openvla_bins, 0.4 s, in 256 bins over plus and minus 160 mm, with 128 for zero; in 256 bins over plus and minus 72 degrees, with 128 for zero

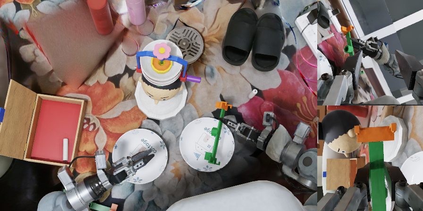R 196 45 1272, -76 -39 52, 49 19 85, 19. L -25 134 1162, 86 -51 4, 14 17 -98, 46. Camera 1436, 0 -21 -98

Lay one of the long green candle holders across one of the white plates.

73 124 91 139 89 138 0 162 150 163 104 146 130 80
